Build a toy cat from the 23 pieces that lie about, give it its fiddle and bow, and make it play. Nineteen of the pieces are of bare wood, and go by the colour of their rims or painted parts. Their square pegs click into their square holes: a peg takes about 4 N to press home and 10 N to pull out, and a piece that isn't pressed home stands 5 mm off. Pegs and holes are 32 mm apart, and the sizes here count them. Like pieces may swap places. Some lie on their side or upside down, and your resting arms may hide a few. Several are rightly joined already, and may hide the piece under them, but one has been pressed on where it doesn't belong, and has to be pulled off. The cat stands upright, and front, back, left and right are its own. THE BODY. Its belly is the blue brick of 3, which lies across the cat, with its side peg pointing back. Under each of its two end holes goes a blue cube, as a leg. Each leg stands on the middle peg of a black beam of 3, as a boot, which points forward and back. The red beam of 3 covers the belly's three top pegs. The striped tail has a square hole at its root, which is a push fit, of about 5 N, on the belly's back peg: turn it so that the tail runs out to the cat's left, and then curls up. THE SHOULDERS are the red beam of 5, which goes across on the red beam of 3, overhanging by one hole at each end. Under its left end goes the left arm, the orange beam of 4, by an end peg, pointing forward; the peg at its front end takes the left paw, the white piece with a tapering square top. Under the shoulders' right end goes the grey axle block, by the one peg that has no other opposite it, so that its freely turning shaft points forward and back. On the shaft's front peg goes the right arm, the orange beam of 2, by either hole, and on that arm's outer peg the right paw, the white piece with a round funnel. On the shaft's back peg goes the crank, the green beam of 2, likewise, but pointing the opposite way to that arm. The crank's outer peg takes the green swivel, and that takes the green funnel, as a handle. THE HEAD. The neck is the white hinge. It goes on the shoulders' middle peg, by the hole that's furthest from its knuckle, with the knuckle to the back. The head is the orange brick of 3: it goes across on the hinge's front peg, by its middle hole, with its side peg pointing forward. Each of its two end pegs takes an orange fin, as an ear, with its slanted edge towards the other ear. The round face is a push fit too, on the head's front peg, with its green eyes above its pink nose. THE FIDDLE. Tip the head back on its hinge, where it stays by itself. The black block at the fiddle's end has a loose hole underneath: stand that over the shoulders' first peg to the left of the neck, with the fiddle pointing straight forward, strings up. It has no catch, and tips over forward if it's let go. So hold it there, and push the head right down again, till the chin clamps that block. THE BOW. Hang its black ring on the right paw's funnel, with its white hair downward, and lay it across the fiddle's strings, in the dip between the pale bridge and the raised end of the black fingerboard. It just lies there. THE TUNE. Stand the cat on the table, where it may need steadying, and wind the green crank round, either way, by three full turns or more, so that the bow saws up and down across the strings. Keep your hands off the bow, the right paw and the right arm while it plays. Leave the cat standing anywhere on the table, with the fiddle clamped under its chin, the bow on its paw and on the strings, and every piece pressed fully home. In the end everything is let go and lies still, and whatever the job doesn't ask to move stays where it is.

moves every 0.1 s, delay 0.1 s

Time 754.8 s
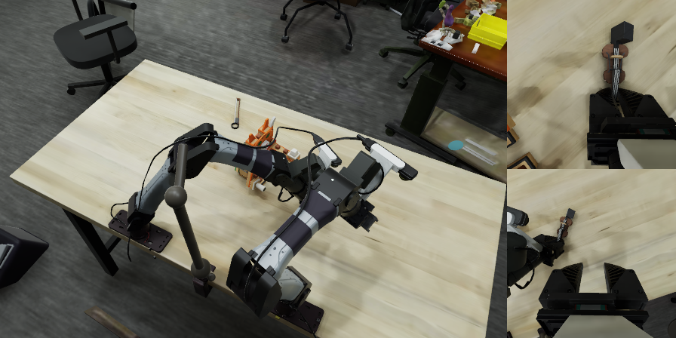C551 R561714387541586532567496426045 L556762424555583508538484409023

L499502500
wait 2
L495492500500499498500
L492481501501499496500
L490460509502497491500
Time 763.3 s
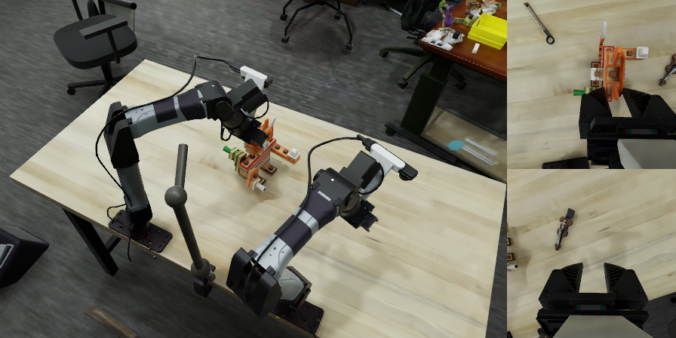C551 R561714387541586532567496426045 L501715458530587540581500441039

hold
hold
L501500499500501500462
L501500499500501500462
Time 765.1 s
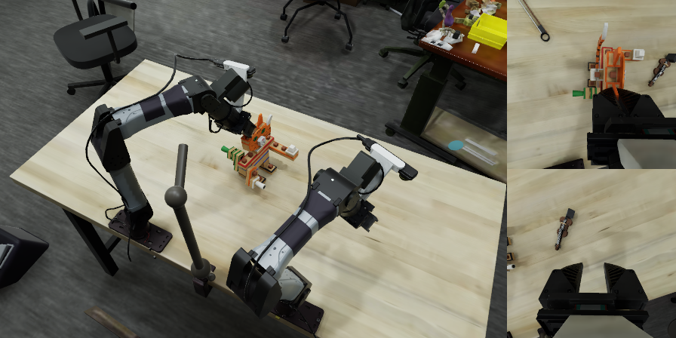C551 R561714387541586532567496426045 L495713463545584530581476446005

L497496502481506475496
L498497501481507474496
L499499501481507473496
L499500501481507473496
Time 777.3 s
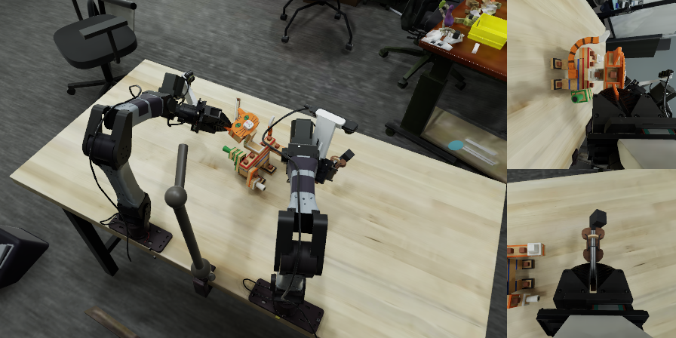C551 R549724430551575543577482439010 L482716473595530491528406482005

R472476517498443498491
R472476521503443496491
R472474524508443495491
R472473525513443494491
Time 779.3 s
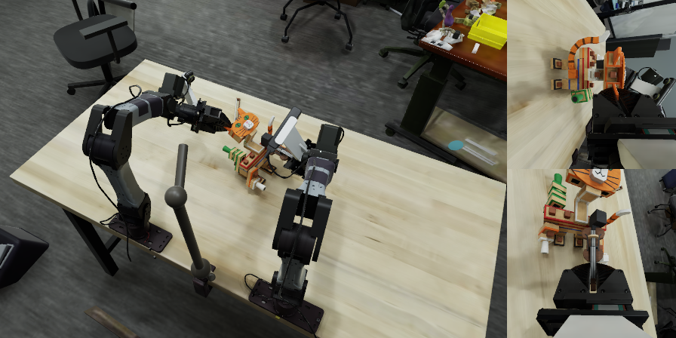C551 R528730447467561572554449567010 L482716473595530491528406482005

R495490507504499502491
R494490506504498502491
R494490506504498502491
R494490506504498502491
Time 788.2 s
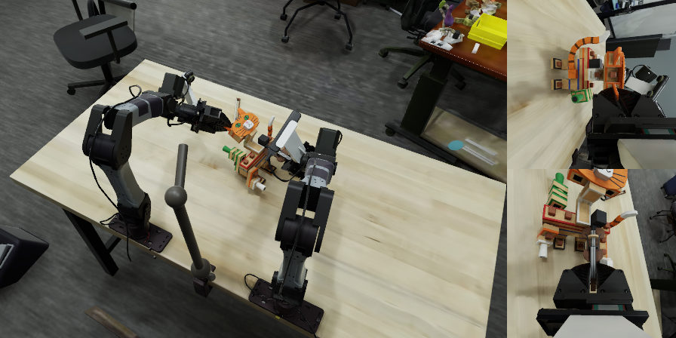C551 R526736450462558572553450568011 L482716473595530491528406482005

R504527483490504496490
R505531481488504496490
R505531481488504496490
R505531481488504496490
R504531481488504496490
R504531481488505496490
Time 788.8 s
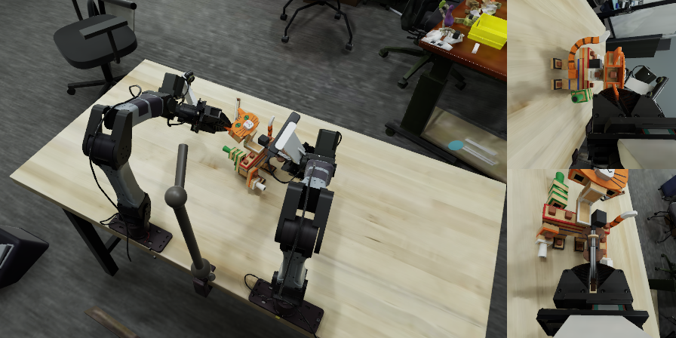C551 R526736450463558573552448568011 L482716473595530491528406482005

R505530481488505496490
R505530481487505497490
R505530481487505497490
R505530481487504497490
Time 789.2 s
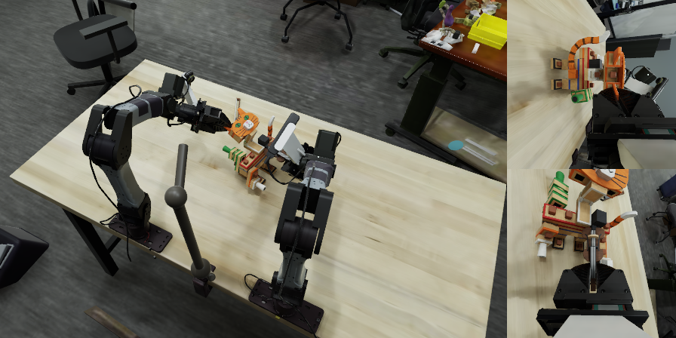C551 R526736450463557573552448567011 L482716473595530491528406482005

R505530481487504497490
R505530481487505497490
R503520487491503498490
R501511492495502498490
R500505496498502499490
R500499499501501499490
L503497498504500505496
L506494495508500511496
L510491492514500517496
R500501498 L512491489518500522496
R499500498 L512492486520500524496
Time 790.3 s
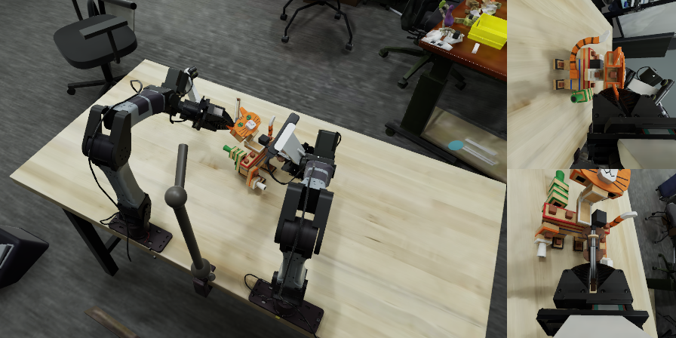C551 R527736450464557574552447567011 L485714472591540493538410476005

R499500498 L512494486521500525496
L512496487520500525496
L512498487520500525496
L512500487519500524496
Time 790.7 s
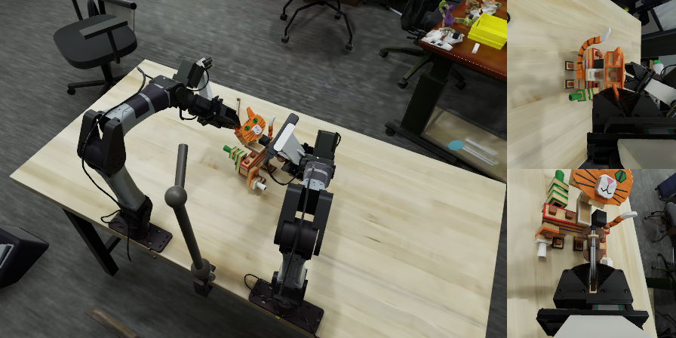C551 R527736450464557574552446567011 L490712468577563504559430459005

L512501487519500524496
L512502488518499523496
L513503489517499523496
L512504490515499521496
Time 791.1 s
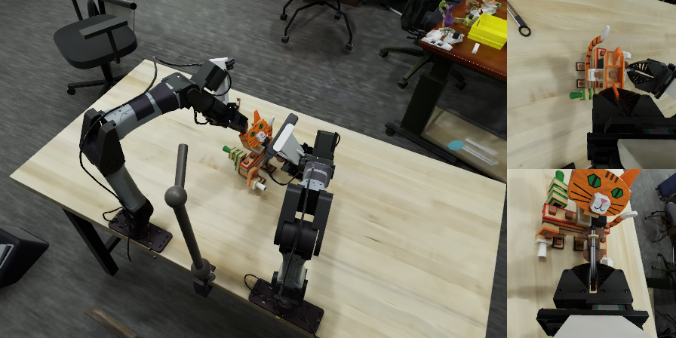C551 R526736449465557574552446567011 L495712463558579519573459446005

L511504491514499519496
L509505492512498517496
L508505493511498515496
L506504494509498512496
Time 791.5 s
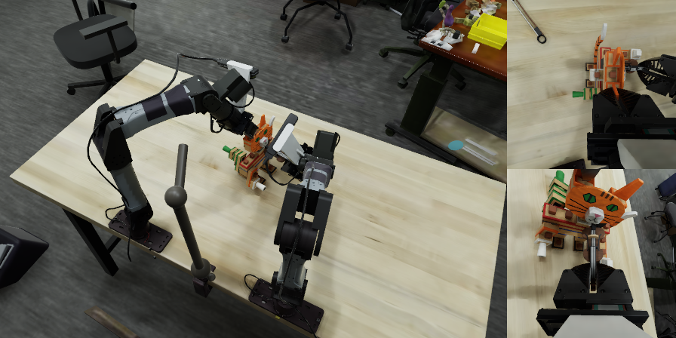C551 R526736449465557574552446567011 L499714460540586533579486441005

L505504495507498510496
L504502496505498507496
L503502496504499505496
L500508495500499505496
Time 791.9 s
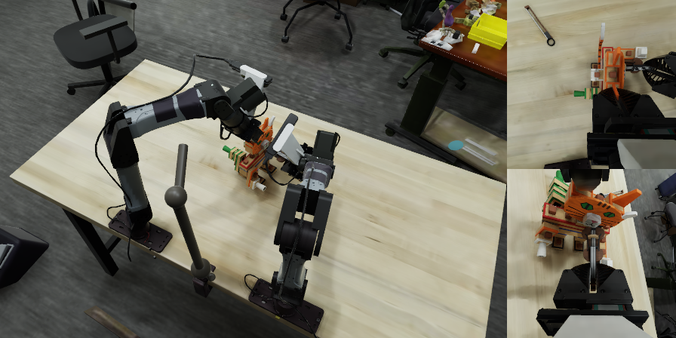C551 R526736449465557574552446567011 L501715458529586541580501440005

L497513494497500505496
L494517492495500506496
L491522490494501508496
L491522490494501508496
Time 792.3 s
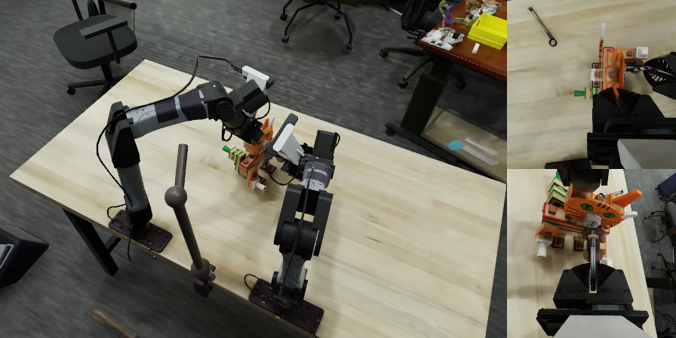C551 R526736449465557574552446567011 L501715458528586542580503441005

L491521490494501508496
R500500500499500500521 L491521490494501508496
R500500500499500500521 L492521490494501508496
R500499500500500501517 L491521490494501508496
R500491507504499500500 L491521491494500508496
R499490508505498501500 L491521491494500508496
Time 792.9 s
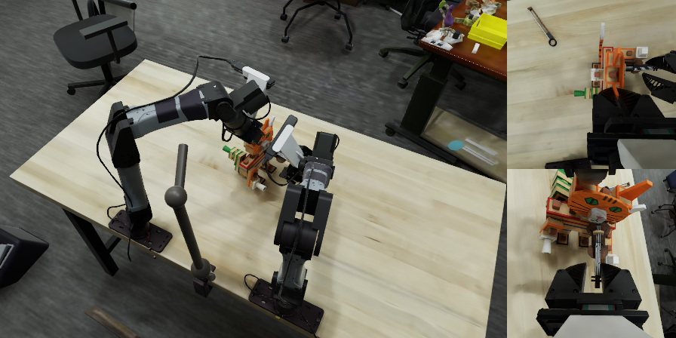C551 R526738447466562571553450569030 L501715458528586542580503440005

R499489508505498501500 L491521491494500508496
R499489508506498501500 L491521491494501508496
R498489508506498501500 L491521491494501507496
R498489508506498501500 L491521491494501507496
R499489508506498501500 L491521491494500507496
R499488509506498501500 L491521491494500507496
R499488509506498501500 L491521491494500507496
R499488509506498501500 L491521491494500508496
R499488509506498501500 L491521491494501508496
R499488509506498501500 L491521491494501508496
R499488509506498501500 L491521491494501507496
R499488508506498501500 L491521491493500507496
R498489508505498501500 L491521491493500507496
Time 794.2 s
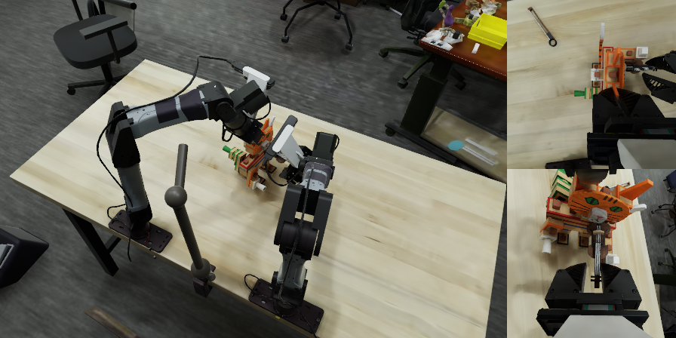C551 R526738447466561571553450569030 L501715458528586543580503440005

R498491506504499500500 L491521491493500507496
R499492506503499500500 L491521490494501507496
R500493505503499500500 L491521490494501507496
R501493505503500500500 L491521490494501507496
R501493505503500500500 L491521491493500507496
R500493505503499500500 L491521491493500507496
R500493505 L491521491493500507496
R500493505 L491521490494501507496
R500493505 L491521490494501507496
R500493505 L491521490494501507496
R500493505 L491521491494500507496
R500493505 L491521491493500507496
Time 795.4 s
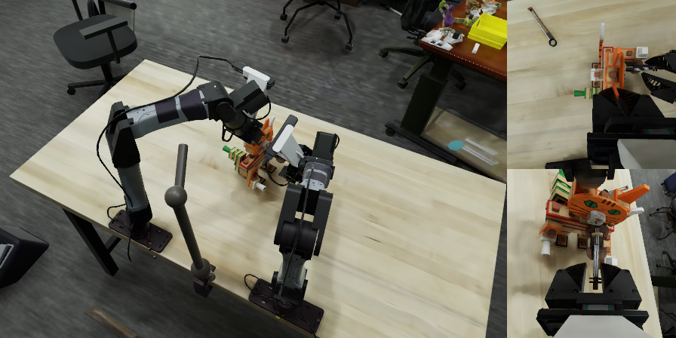C551 R526738448465560572552449568030 L501715458528586543580503440005

R501493505 L491521491493500507496
R501494504 L491521491494501507496
R500496502 L491521490494501507496
L491521490494501507496
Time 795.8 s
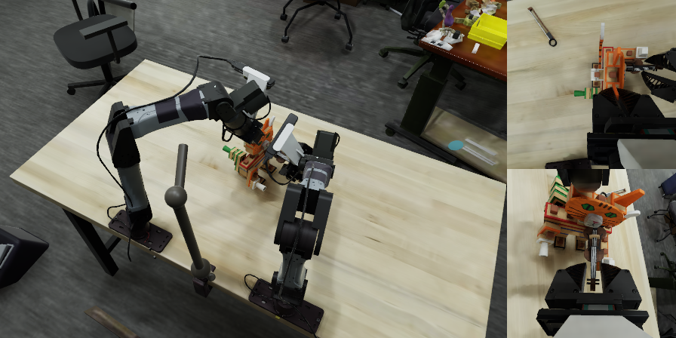C551 R526736449464559573552448568030 L501715458528586543580503440005

L491521491493500507496
L494515493495500505496
L497509496497500503496
L499505497498500501496
L501501499499500500496
R502493495500501500500 L501502499499500500522
R503487490500502501500 L501502499499500500521
R505476482499502502500 L499493496499500500516
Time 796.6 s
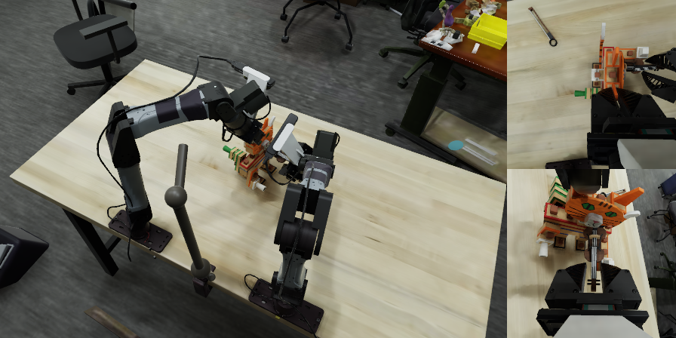C551 R526736449464559573552448568030 L501716458527586543580504441025

R506465474499503503500 L498482492
R504459476499501502500 L494470500498497499500
R500461479499499500500 L490461508498494499500
R497471484497497500500 L483471534497486499500
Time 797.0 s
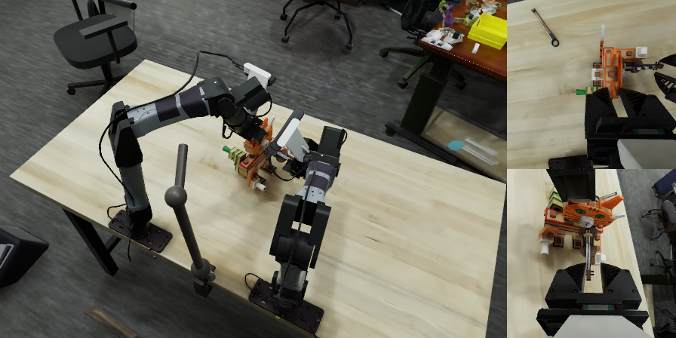C551 R529723445466556576554445564030 L502708459527586543581504441025

R497481484496497499500 L476487556496479499500
R497492486496498500500 L472501570495475500500
R497499487496499500500 L475505572495475500500
R497502489496500501500 L481505568497478498511
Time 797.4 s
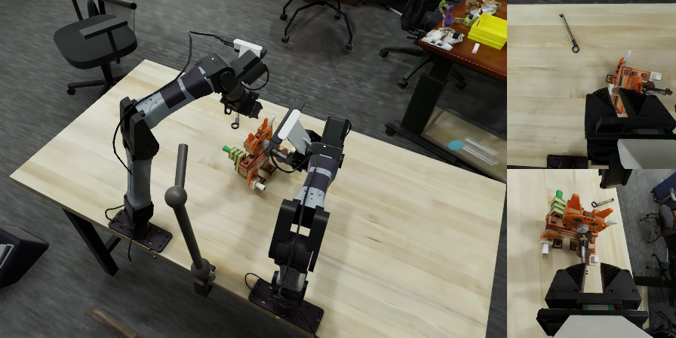C551 R528717444465557574551445566030 L495705479517587547591504459025

R498501491 L482505567498479497511
R499499492 L482519561499481497516
R499498493 L483532558500483497511
R499498494 L486549547499487498511
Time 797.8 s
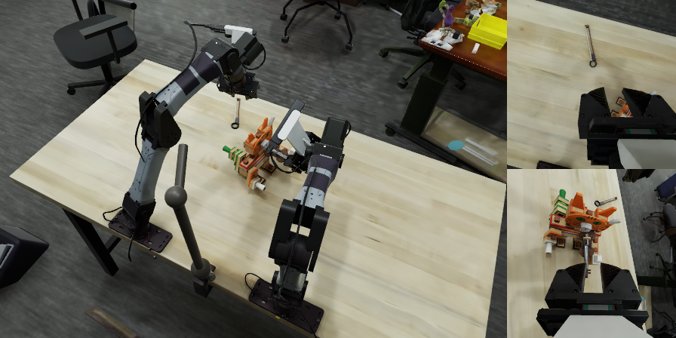C551 R528718443464558573552447567030 L489710503507587549598503480044

R499497494 L493558543501489496506
R499497494 L499561539502491495500
R499497494 L503558537504493494500
R499497494 L507546536506494493500
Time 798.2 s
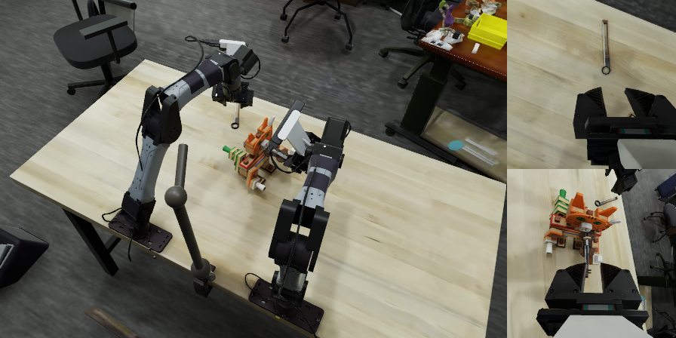C551 R528718443464558573552447567030 L483731514499589545599506491052

R500497494 L507538532506494492500
R500497495 L507528527506495493500
R500498497 L505522522505496493500
R500500498 L504517517504497495500
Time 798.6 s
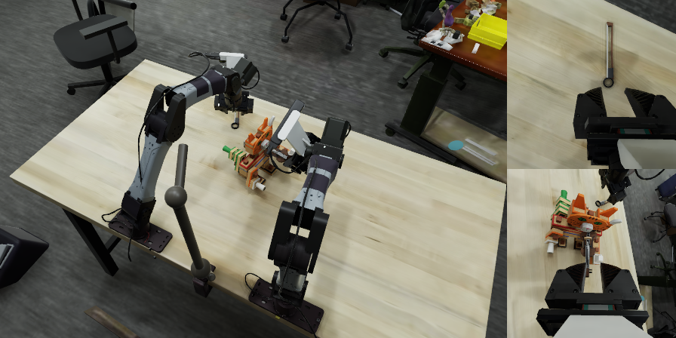C551 R528718442464558573552448568030 L483746522499588548600503495052

R501500498 L504514514503498495500
R501500498 L504512510502498496500
R501500498 L502511507501498497500
L501508505500498497500
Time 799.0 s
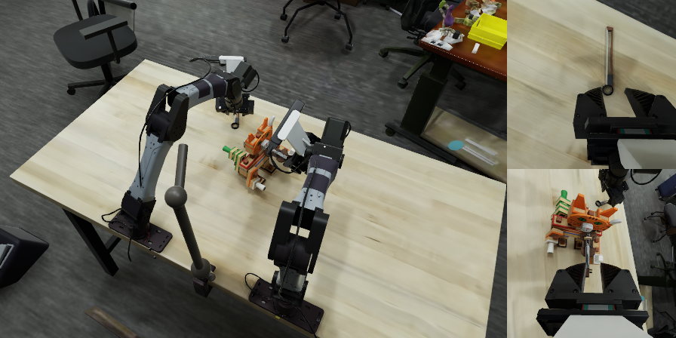C551 R528718442464558573552448568030 L484750525501587550600501496052

L500505503500498497500
L500504502
L500503502
L500503501
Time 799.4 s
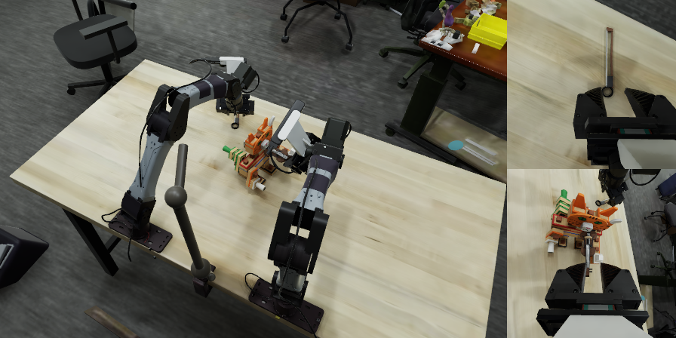C551 R528718441464559573552448568030 L484751525501587550600501497052

L500503501
L500503501
L500503501
L500503501
L500503501
L500503501
L500503501
L500503500
L500503499
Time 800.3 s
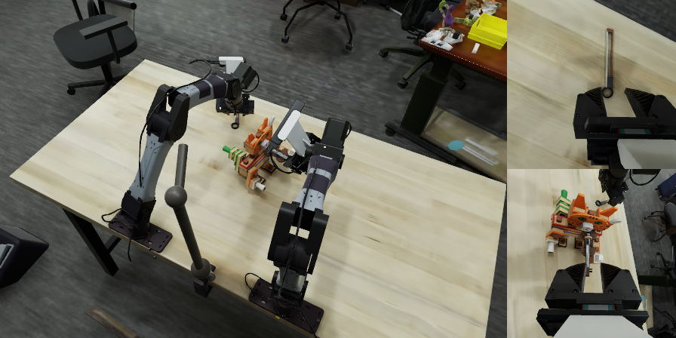C551 R528718441464559573552448568030 L484751526501586550600500498052

L501502499
L502500499
L503500499
L502500499
L502500499
L503500499
L503500499
L502500499
L502500499
L502500499
L502500499
L503508502
L503515505
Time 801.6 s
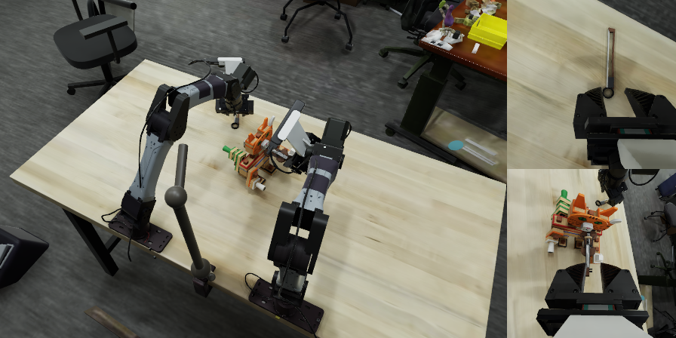C551 R528718441464559573552448568030 L484751526501586550600499499052

L502521507500500500500
L501524507
L501521506
L502516507
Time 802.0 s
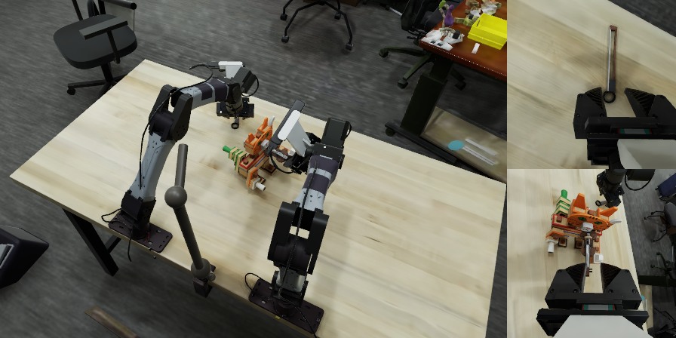C551 R528718441464559573552448568030 L484758528501587549600500499052

L502512507
L503511507
L502511505
L502510504
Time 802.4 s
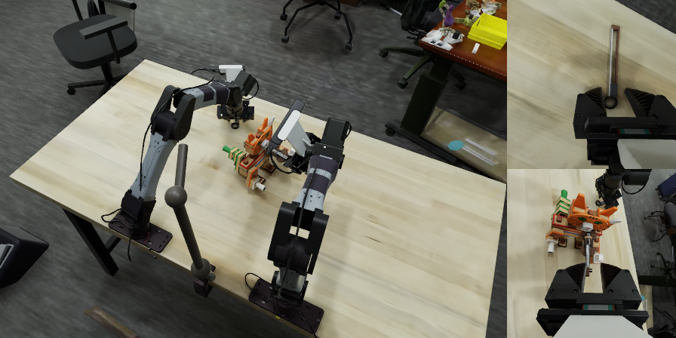C551 R528718441464559573552448568030 L484762530501587550600499500052

L501506502
L501503501
hold
hold
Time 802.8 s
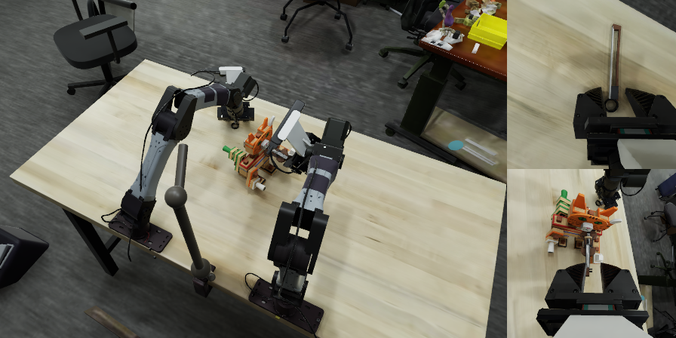C551 R528718441464559573552448568030 L484764530501586550600499500052

hold
hold
L500501500500501501460
L500501500500501501460
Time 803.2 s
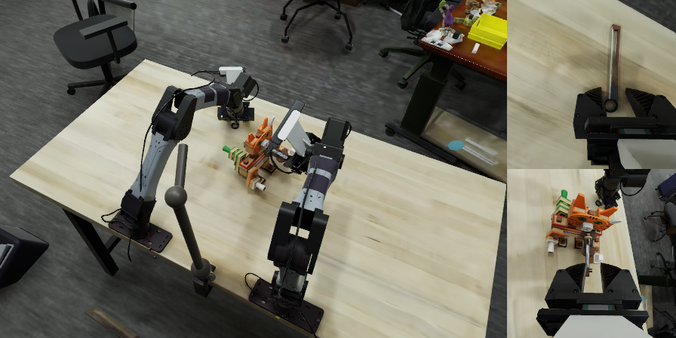C551 R528718441464559573552448568030 L484764530501586550600499500043

L500501500500501501467
L500501500500501501483
L500501500500500501484
L500501500500500501484
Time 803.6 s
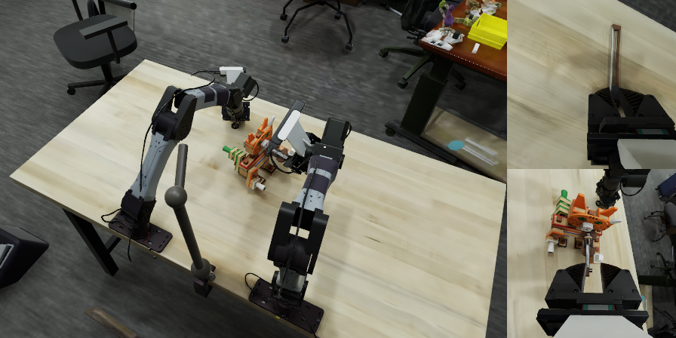C551 R528718441464559573552448568030 L484764530501586550600499499018

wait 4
L500490500
L500480500
L489468492500501502490
L479458484500502502490
L458462468501502502490
L442461458502502501490
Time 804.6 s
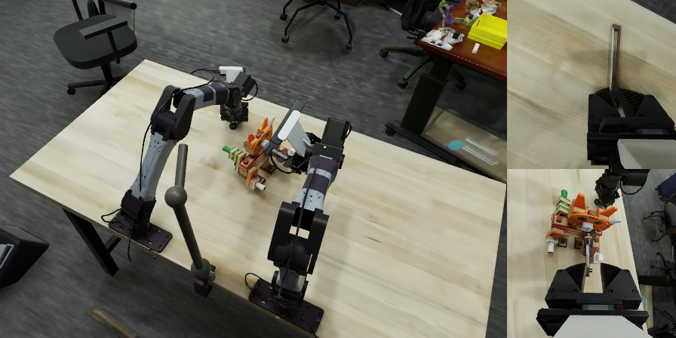C551 R528718441464559573552448568030 L481763527499588547600503498018

L435464455504502500490
L439467461507503498490
L444471463508502497490
L445475462508502496490
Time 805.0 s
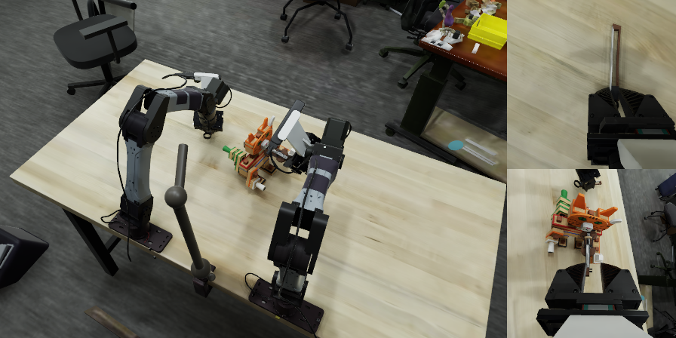C551 R528718441464559573552448568030 L454758507494590544600508498018

L447476464508500495490
L449477465507499494490
L456480470507497494490
L462483473506496493490
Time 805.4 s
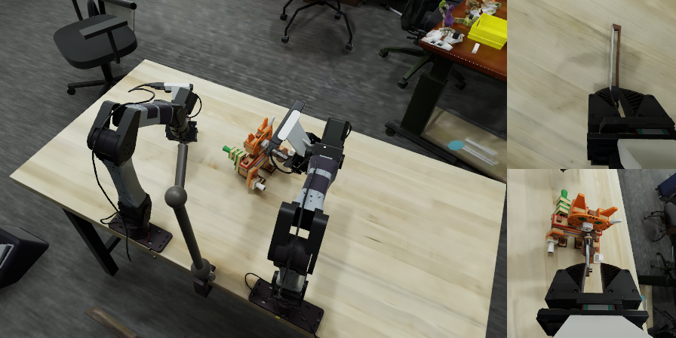C551 R528718441464559573552448568030 L434755493494589546600505502018

L476493481505497494490
L485500487505498495490
L497505496504501496490
L502505501505502496490
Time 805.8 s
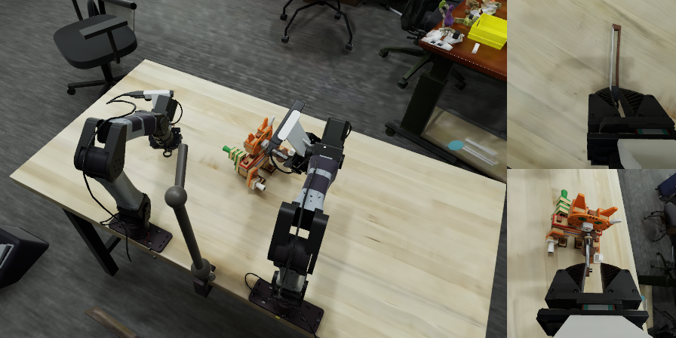C551 R528718441464559573552448568030 L426757486494589546600503507018

L504500507506501496490
L504499508506501497490
L504497507505501498490
L503496506504501498490
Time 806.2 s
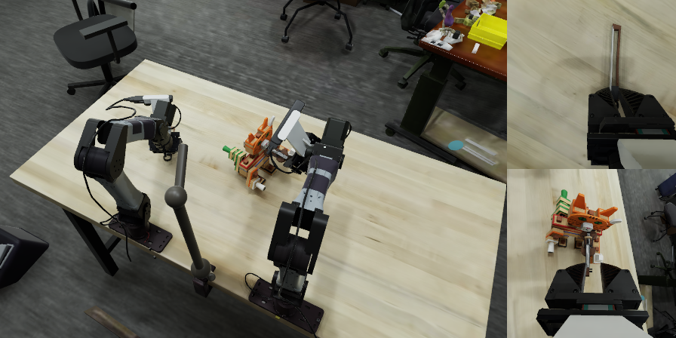C551 R528718441464559573552448568030 L426760486496588547600501506018

L503495504504501498490
L503495503503500498490
L502495502503500498490
L502494503503500498490
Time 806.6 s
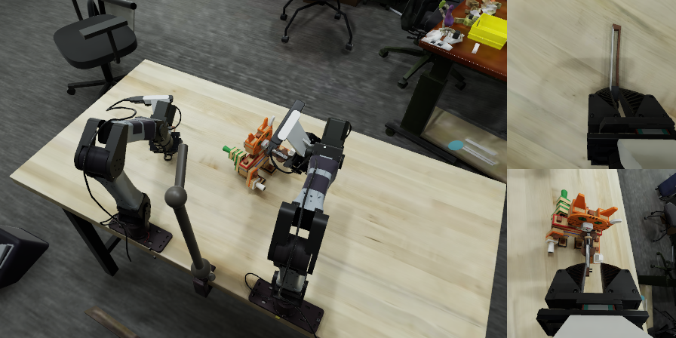C551 R528718441464559573552448568030 L426760487496588548600501506018

L502494503503500498490
L502494503503500498490
L502494503503500498490
L502495502503500498490
L502495502503500498490
L502495501
L501494502
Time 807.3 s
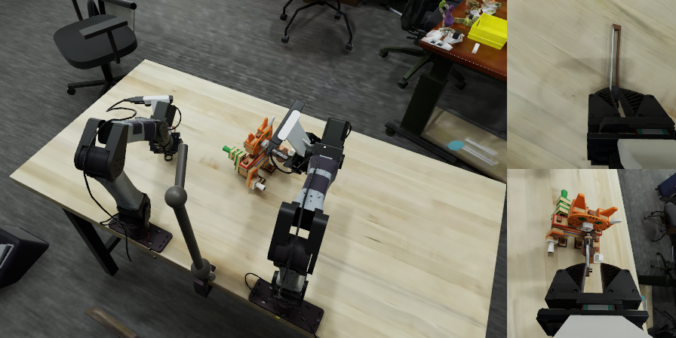C551 R528718441464559573552448568030 L426760487497588548600500506018

L501493502
L501493502
L501493502
L501493502
L501493502
L501494502
L501496501
hold
